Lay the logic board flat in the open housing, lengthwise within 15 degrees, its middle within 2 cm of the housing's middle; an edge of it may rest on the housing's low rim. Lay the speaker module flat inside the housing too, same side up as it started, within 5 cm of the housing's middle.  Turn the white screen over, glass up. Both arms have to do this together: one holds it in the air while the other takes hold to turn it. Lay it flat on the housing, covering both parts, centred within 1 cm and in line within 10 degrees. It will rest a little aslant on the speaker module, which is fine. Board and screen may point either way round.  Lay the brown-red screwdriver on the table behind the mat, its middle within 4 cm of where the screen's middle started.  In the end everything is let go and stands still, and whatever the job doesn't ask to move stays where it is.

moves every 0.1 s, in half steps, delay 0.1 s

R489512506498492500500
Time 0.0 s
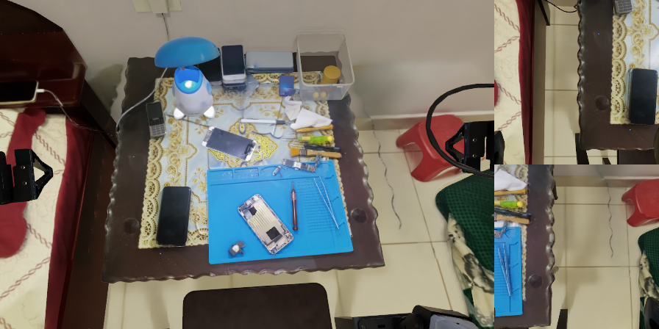C566 R594602308500587549600498504098 L416607299500589545600497507098

R477524511497486497500
R452552524495470495495
R429572536493456492495
R416588537490446492490
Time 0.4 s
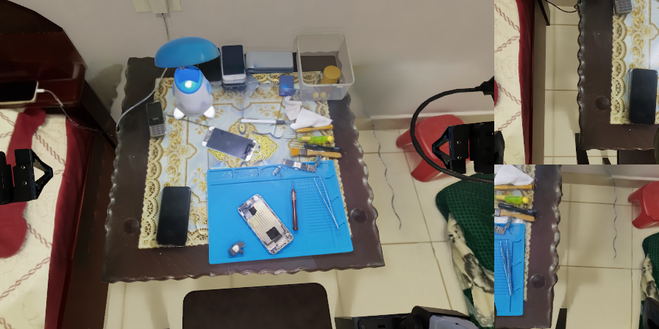C566 R588610312495588547599498515094 L416607299500589545600497507098

R414592539488442489490
R412594538488440489490
R410594538488438489490
R408592537488438491490
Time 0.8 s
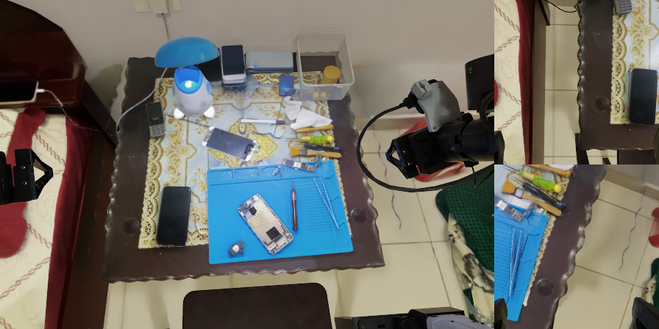C566 R574626319488592537590495544078 L416607299500589545600497507098

R406592537488436491490
R406594537490436492490
R404594537489434494490
R405594535487434493490
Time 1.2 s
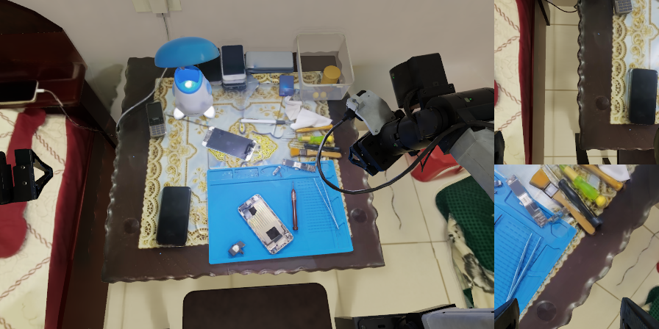C566 R561641325483595526574494567065 L416607299500589545600497507098

R404592537489432494490
R411572542495436497490
R420560540498440500490
R438550532502450502490
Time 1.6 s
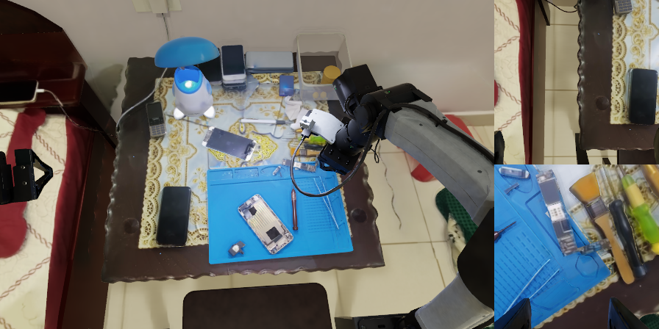C566 R548661330484598508547501588048 L416607299500589545600497507098

R450548522503458503490
R463534512503468505490
R469524510501474504492
R476510507501482504500
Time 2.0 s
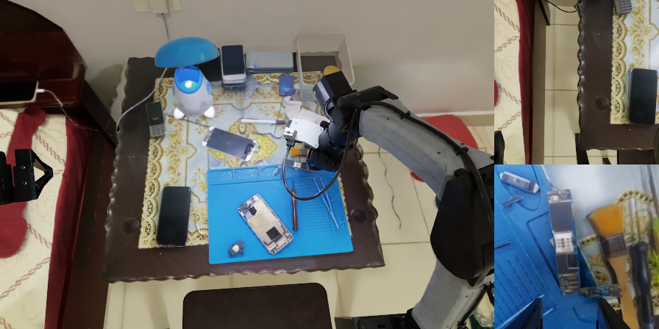C566 R544669331483599504533501594033 L416607299500589545600497507098

R478502507503486505500
R477494509505490505500
R477492509505492505500
R477492509505494507500
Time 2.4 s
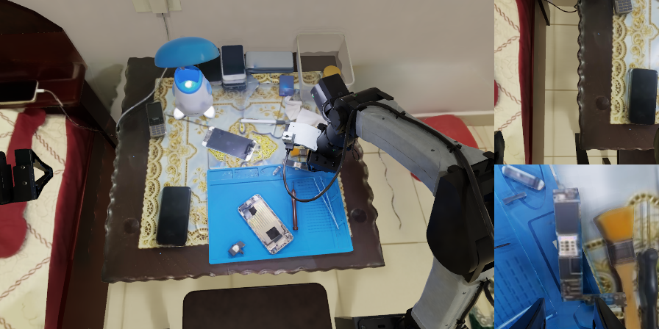C566 R544670331484599503530502595032 L416607299500589545600497507098

R479492510505494507500
R482492508503494505500
R486494507
R493498505
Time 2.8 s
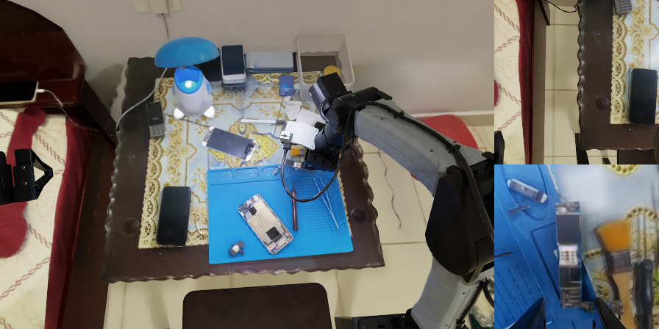C566 R542669332481598505527501596032 L416607299500589545600497507098

hold
hold
hold
hold
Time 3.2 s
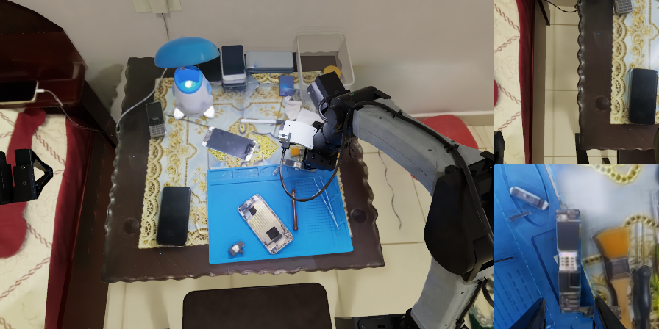C566 R541669332481598505527501596032 L416607299500589545600497507098

hold
R502512500
R504522501502500500500
R505528497504498501500
R509534486
R512534480
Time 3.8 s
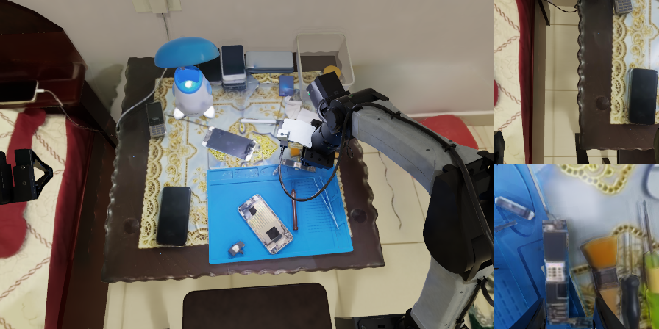C566 R540671334479598508526497597032 L416607299500589545600497507098

R512528482494500499500
R512530482492500498500
R512534480491500496500
R512532480491500496500
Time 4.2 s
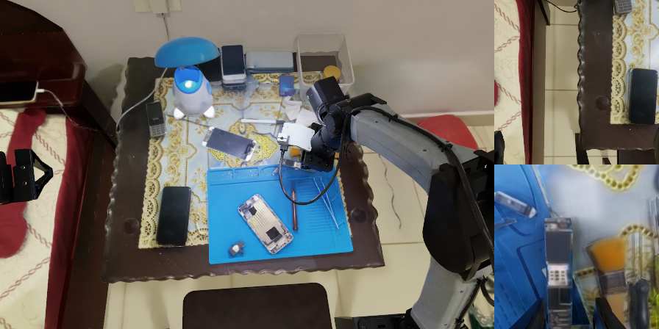C566 R540673334479598508525498597032 L416607299500589545600497507098

R512526482493502496500
R512520484493502496500
R512518484495502497500
R512518484495502497500
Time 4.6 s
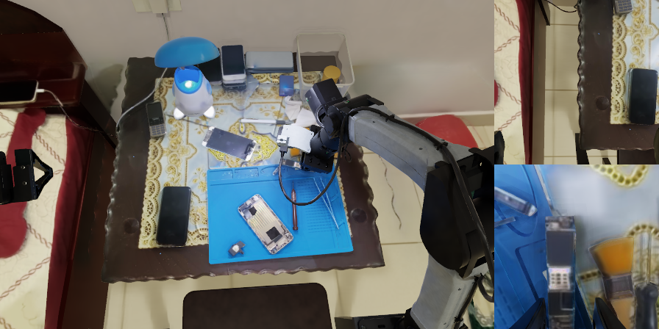C566 R540675333480598507525499597032 L416607299500589545600497507098

R512516484495502497500
R510510490
R508506493
R507504497
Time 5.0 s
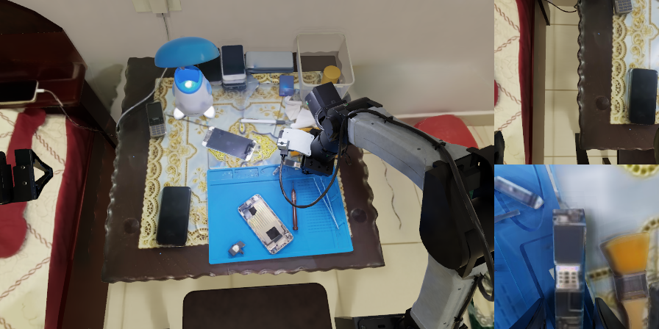C566 R541676332481598505525500597032 L416607299500589545600497507098

R504502499
R504502499
R502502498
hold
hold
R502502498
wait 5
R503506497
R503510497496500499500
R503510495
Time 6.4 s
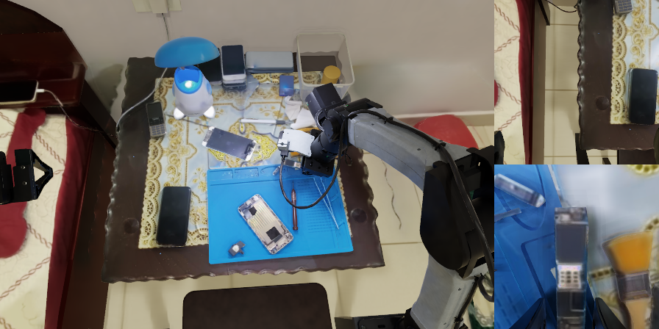C566 R541676332480598505525500597032 L416607299500589545600497507098

R503510497
R501510496496500499495
R503510497496500499495
R503510497496500499490
R503510497496500499490
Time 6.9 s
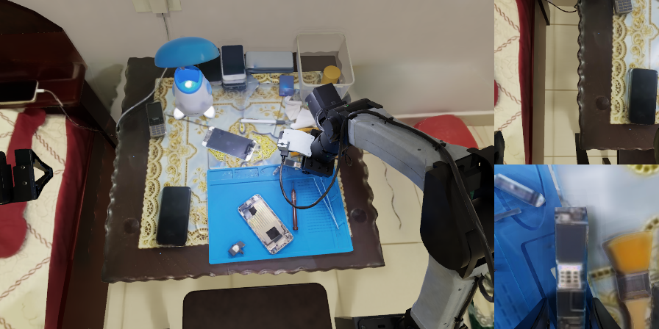C566 R541676332480598505525500597024 L416607299500589545600497507098

R503510497496500499490
R501510496496500499490
R501510496496500499495
R501508496496500499495
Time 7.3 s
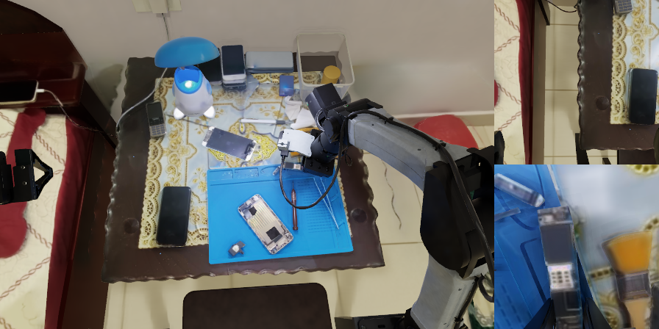C566 R541677332480598505525500597020 L416607299500589545600497507098

R500492498498500500495
R500476502500500500505
R494442499504500501500
R491408494507502504500
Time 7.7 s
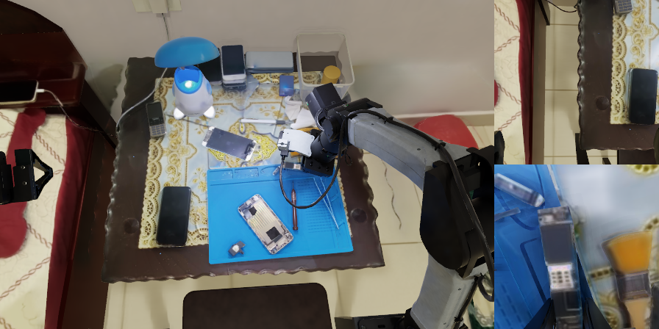C566 R542676331481598504525501597020 L416607299500589545600497507098

R462408469512520509500
R429406460521538515500
R409418431521550515500
R406438416515556516500
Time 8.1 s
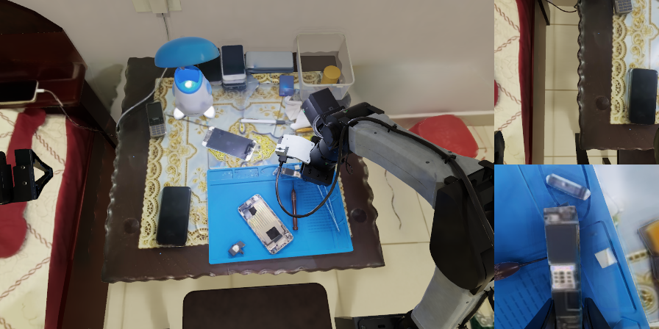C566 R538672322482598503533503594020 L416607299500589545600497507098

R412450413512564513500
R416454416512568513500
R415452418513570515500
R417452421513570515500
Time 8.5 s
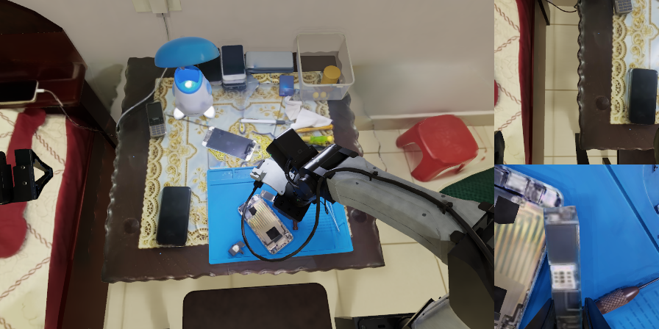C566 R524671304483598508555503583020 L416607299500589545600497507098

R432462438511564515500
R442474455512556513500
R465486482510542510500
R476496497509526508500
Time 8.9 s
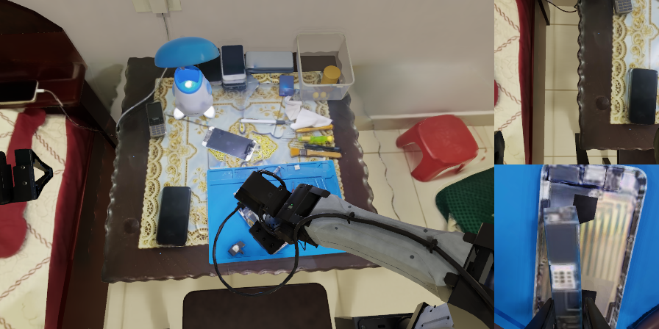C566 R515673290487598513576502565020 L416607299500589545600497507098

R484498507509516506500
R487498505507508504500
R482486506509504506500
R480478508509502508500
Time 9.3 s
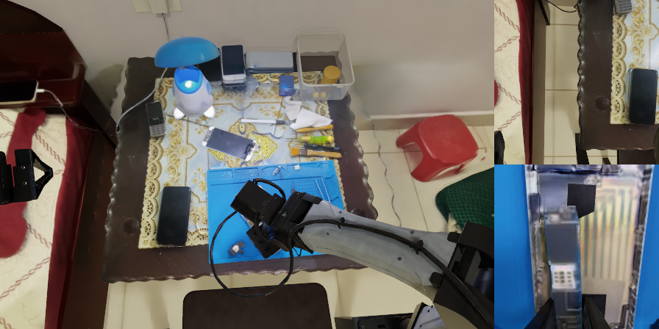C566 R516676290490599514580500560020 L416607299500589545600497507098

R480478508509500508500
R480478508509500508500
R480478508509500508500
R480478508509500508500
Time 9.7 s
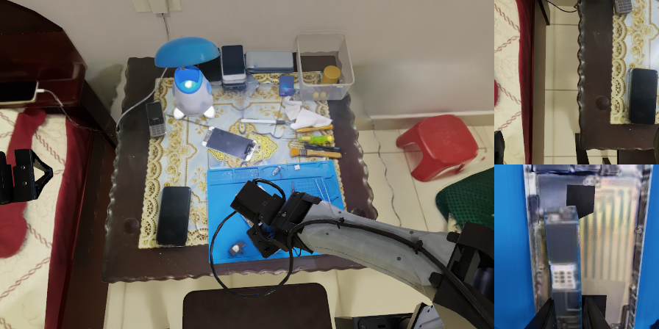C566 R516676290489598514581500559020 L416607299500589545600497507098

R482478506507498508500
R485478505507500508500
R488480508505500507500
R489480506505500505500
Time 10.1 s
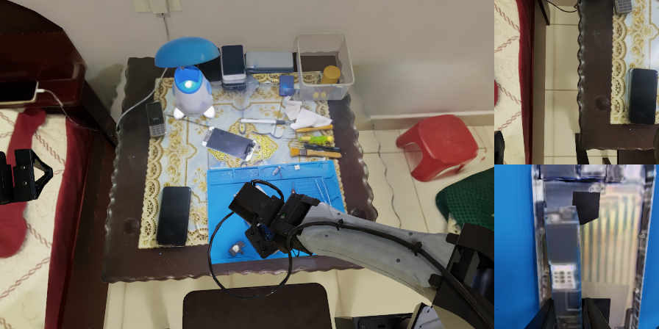C566 R514676290489598515580500559020 L416607299500589545600497507098

R490480506503500505500
R490482506503500505500
R493484505
R495490503
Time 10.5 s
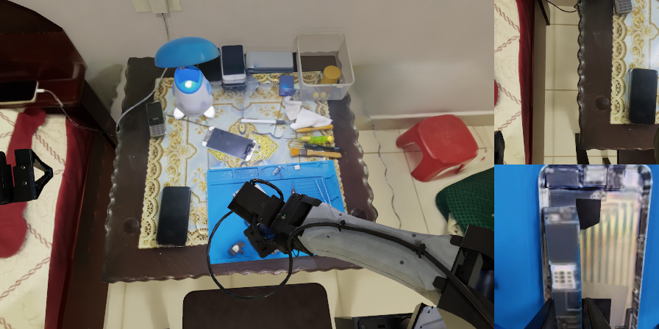C566 R514674291487598517580501559020 L416607299500589545600497507098

R498496502
hold
hold
hold
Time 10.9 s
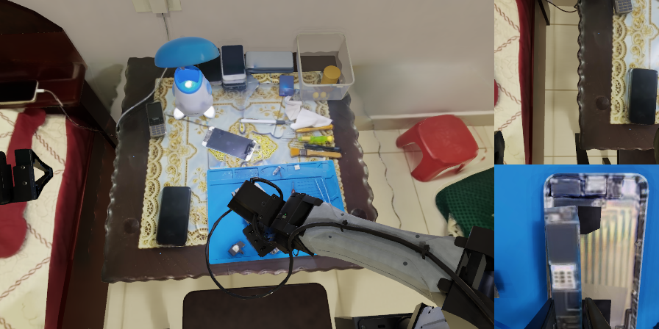C566 R513673291486597517580501559020 L416607299500589545600497507098

R505512497497500497500
R507524495495500493500
R507524495495500493500 L515510497498504500500
R505522495495500495500 L530520494496508499500
R507522497495500495514 L564542487494518501495
R505522497495500495511 L588550482494522501495
R505522495495500495505 L602558475494524501490
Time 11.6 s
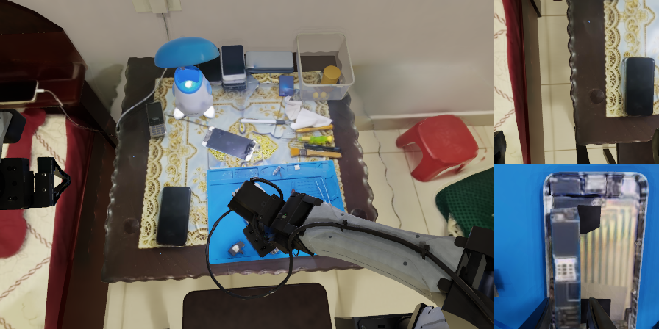C566 R513673291486598517580501559031 L426615297505592539600497496094

R507522495495500495500 L604560475494522501490
R505520497497500495500 L602564475492520500490
R505514497 L602566475490520500490
R502492498500500500500 L602566475490520498490
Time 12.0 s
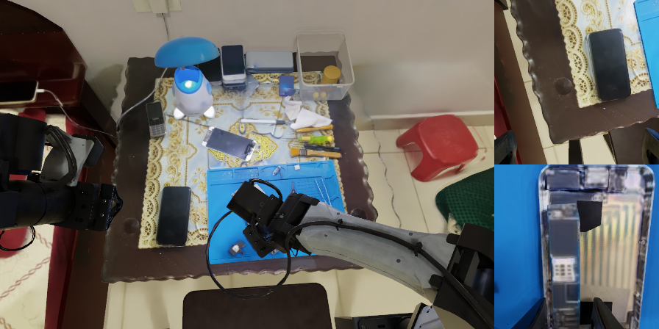C566 R514675291488598516580500559031 L442625294510594532598496479081

R498472502502500502500 L604566475490520498490
R499442506503500505500 L604568475488520497490
R495416513506500510500 L605574478486520499490
R520410541509492514500 L603576477485520501490
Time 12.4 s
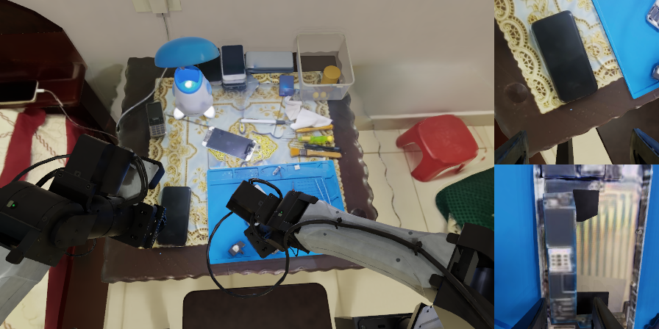C566 R515672290491599514580499559031 L463639289516596522592494461063

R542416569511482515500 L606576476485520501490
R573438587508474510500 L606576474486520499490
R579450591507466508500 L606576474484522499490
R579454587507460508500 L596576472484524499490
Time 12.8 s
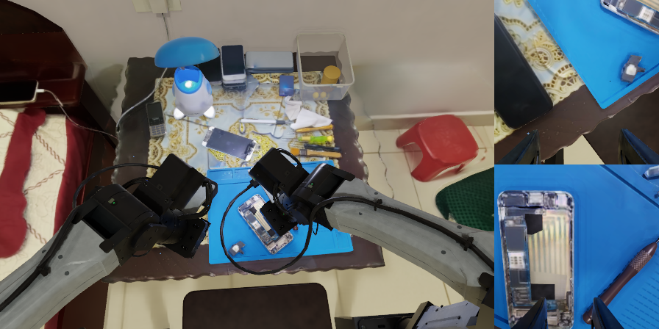C566 R524664301487598517579500561031 L479651286517598514586493449050

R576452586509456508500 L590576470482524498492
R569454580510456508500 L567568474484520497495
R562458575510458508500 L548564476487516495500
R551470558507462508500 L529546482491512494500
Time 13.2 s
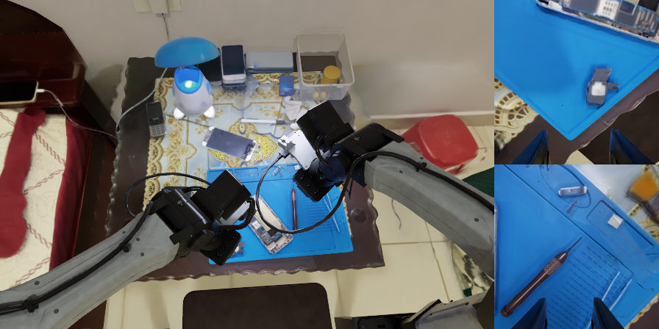C566 R539657318482597518569500572031 L492665283517598505579489439040

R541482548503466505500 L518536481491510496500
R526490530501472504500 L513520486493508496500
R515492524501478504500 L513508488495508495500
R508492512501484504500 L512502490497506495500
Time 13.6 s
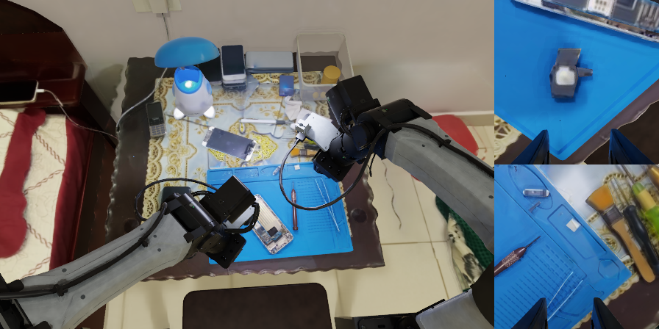C566 R546655325480597516561500580031 L493670282517599502577488438040

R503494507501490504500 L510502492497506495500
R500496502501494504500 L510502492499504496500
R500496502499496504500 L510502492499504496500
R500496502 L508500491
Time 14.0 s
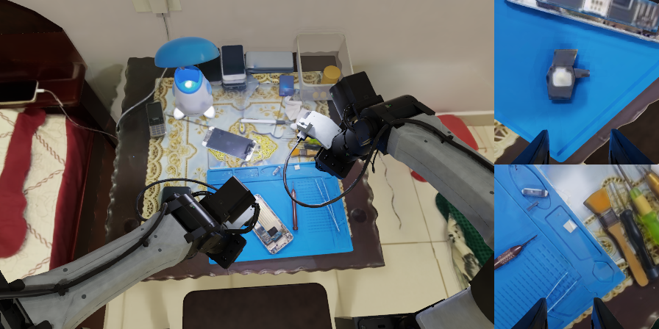C566 R546655325479596516558499581031 L493670282518598501576487437040

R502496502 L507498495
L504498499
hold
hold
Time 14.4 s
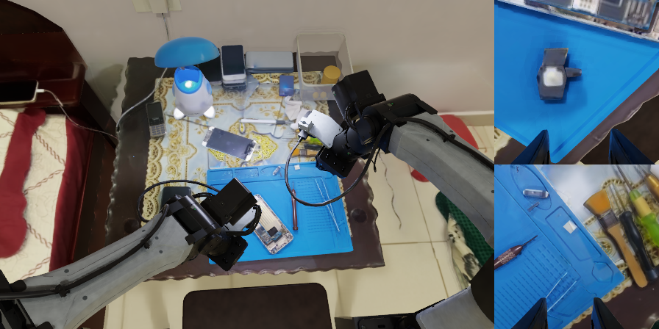C566 R546655325477596516557500582031 L494670281519598500576486436040

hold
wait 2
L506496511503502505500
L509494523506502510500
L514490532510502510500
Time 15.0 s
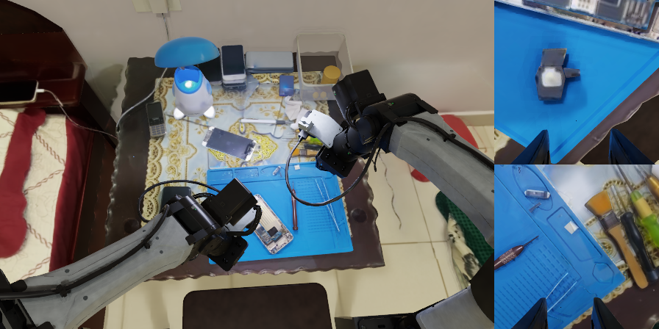C566 R546655325477596515557501582031 L495670281518598499575486436040

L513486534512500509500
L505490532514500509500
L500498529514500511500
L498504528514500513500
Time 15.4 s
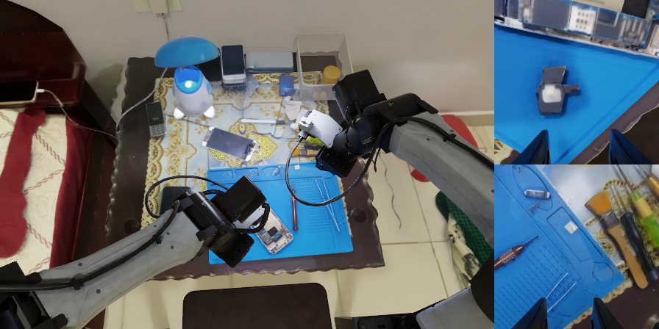C566 R546655325477596515557501582031 L496671283515599503575491434040

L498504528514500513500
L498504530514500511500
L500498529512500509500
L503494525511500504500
